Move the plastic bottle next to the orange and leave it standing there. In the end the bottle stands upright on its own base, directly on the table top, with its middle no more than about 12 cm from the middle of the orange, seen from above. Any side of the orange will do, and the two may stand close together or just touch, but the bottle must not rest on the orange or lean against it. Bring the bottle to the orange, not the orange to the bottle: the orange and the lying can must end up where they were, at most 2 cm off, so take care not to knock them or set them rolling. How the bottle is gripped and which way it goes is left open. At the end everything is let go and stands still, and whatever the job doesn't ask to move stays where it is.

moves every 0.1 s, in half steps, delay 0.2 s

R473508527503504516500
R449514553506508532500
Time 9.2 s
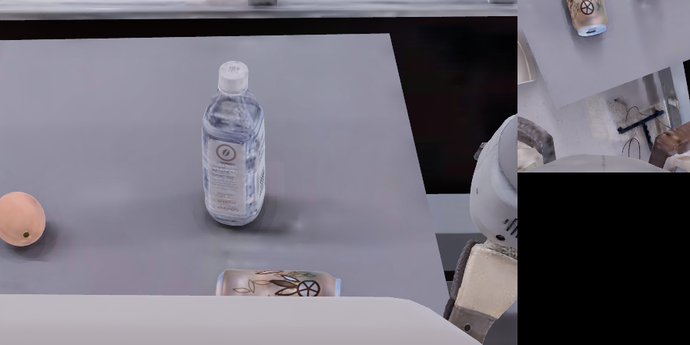C545 R544644369482594528471522407163e545605259

R436524574508510542500
R430526580509510546500
R428532580507510548500
R428534582507512548500
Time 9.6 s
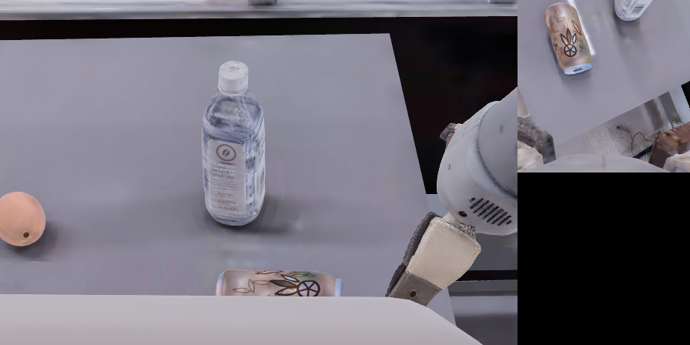C545 R532646380462586535462520410163e547606264

R428532580507512548500
R424530578507510548500
R428528570507510546500
R429524564506508542500
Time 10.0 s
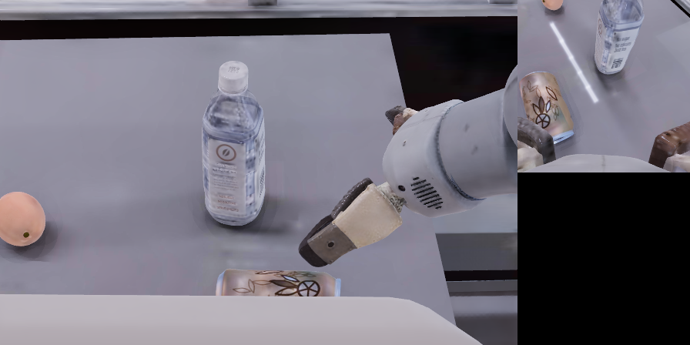C545 R516650398438565545449510415163e551610272

R448518543503504524500
R463514526499502510500
R483504513
R490504505
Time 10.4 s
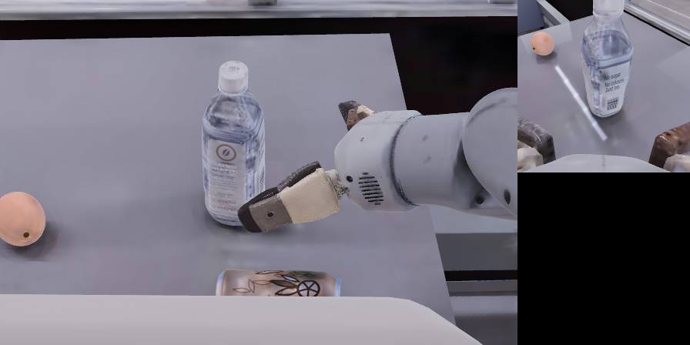C545 R504653409428547550443501418163e555614278

hold
hold
hold
R475502517500500500460
R450502533500500500460
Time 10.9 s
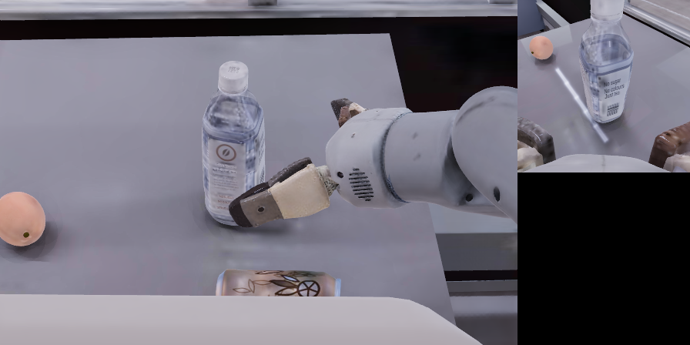C545 R503653410427547550443500418163e554614280

R455502524500498500471
R465500520500498500477
R467498526502500500484
R475498517502500500492
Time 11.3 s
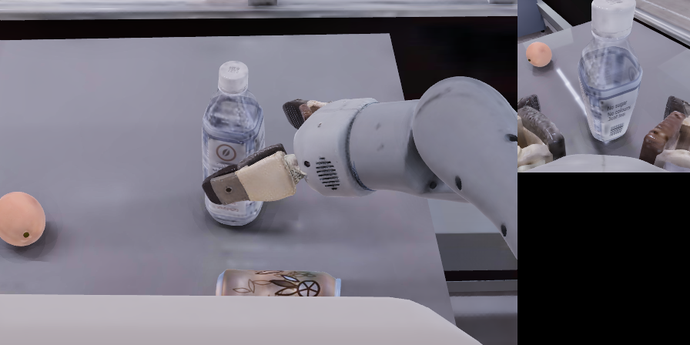C545 R495654414427547550443500418119e553615285

R485500511500500500493
R487498513500500500494
R488498509500500500460
R496498504500500500460
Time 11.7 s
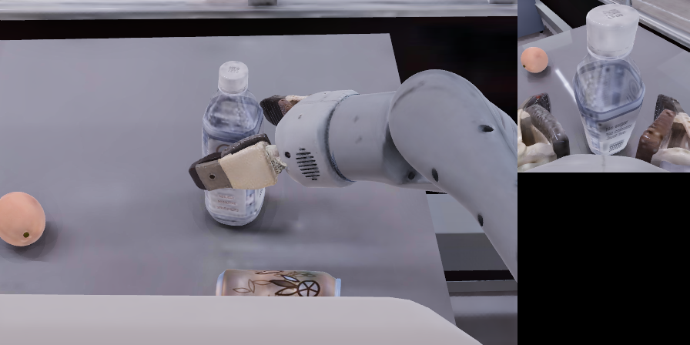C545 R491654417427547550443500418104e552615288

R502498502500500500460
R500498502500500500460
R502498500500500500460
R502498500500500500460
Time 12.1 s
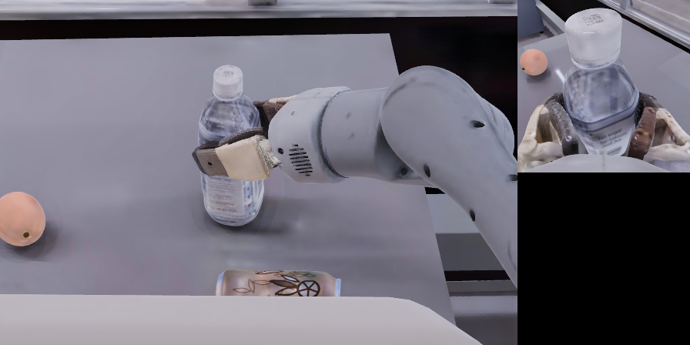C545 R490654418427547550443500418063e552615289

R500498500500500500460
R500468500
R500440500
R500450502
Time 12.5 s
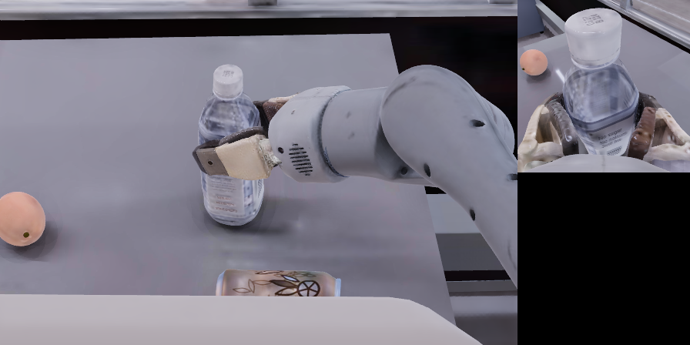C545 R490654418427547550443499418062e551615289

R498480500
hold
hold
R468496494500498500490
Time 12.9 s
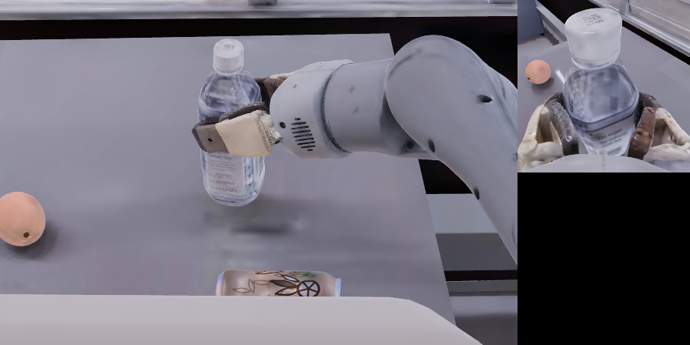C545 R490647419427547550443500418062e550614289

R435490488500496500490
R405490479502492500490
R395490476502492500490
R395500476500492500490
R399508476500490500490
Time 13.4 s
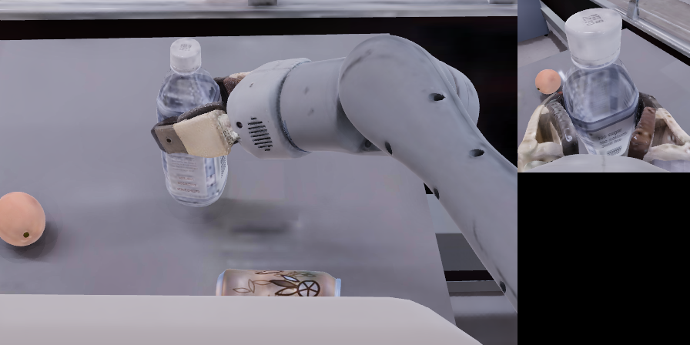C545 R477645416426547548445500416062e548612290

R421520480500492498490
R439526483
R459528490
R471528492
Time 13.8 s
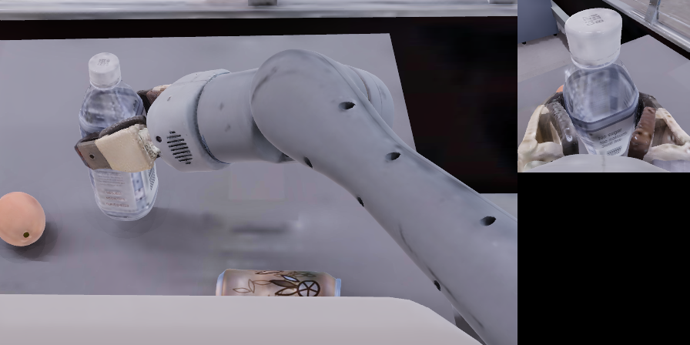C545 R460647413424547545449500414062e544611292

R486524495
R492522496
R496518498
R498516498
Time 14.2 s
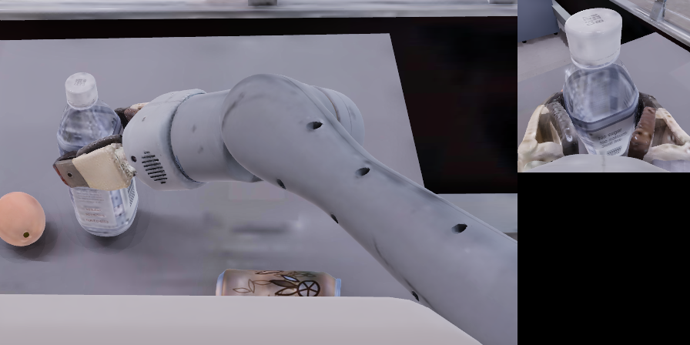C545 R455652411424547544450500413062e543611292

R500510500
R500506500
hold
hold
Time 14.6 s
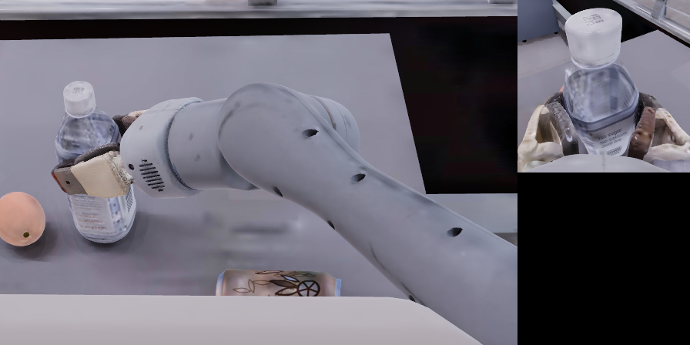C545 R454654411424547544450500413062e543611293

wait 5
R500500500500498500534
R500500500500498500534
R500500500500500502528
R500496500500500502508
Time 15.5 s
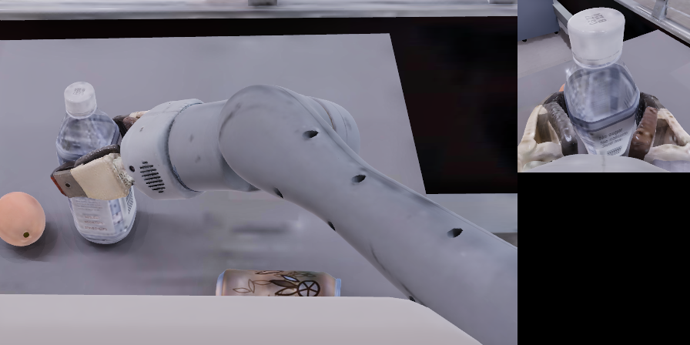C545 R454655411424547544450500413076e543611293

hold
hold
hold
R517484489500500500540
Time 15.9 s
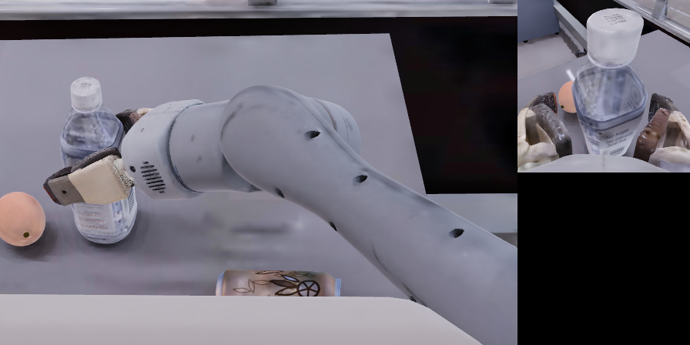C545 R454654411423547544450500413094e544611293

R537470480500500500540
R560450469502500500540
R574438460502500500536
R574438462502502500523
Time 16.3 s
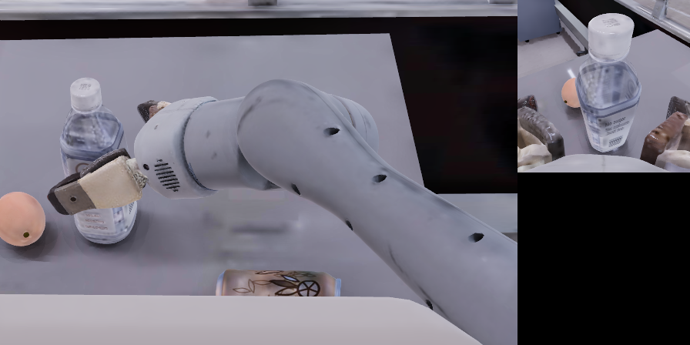C545 R459651408423547543451499413133e545611289

R566442468502502500509
R537466482
R514486495
hold
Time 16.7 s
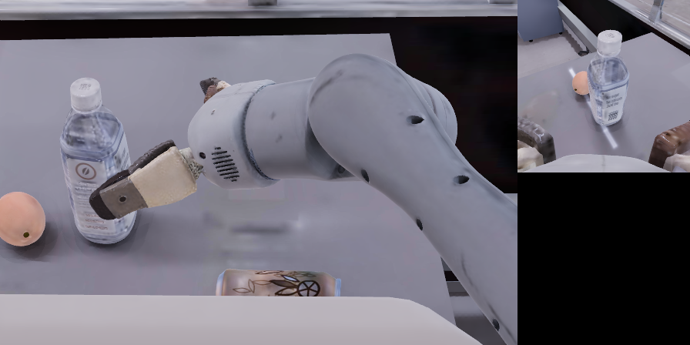C545 R472641401423547543451500413162e547609279

hold
hold
hold
hold
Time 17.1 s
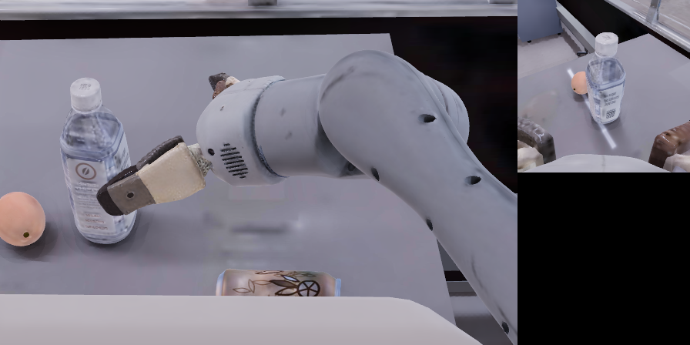C545 R473640401423547544451500413162e547609278

hold
hold
hold
hold
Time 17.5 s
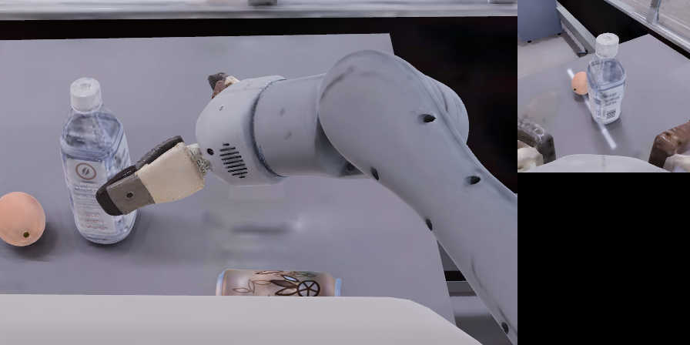C545 R473639401423547544451500413162e547609278

hold
hold
hold
hold
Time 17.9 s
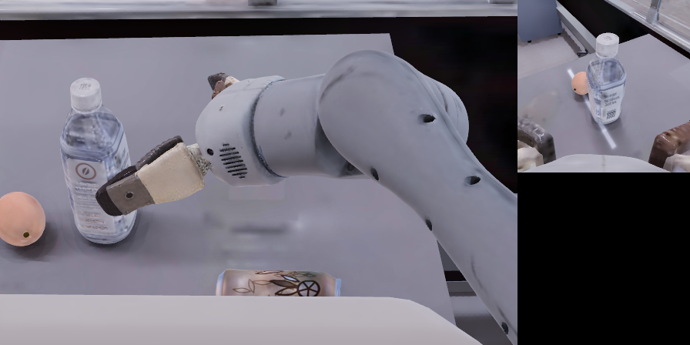C545 R472639401423547544451500413162e547609278

done
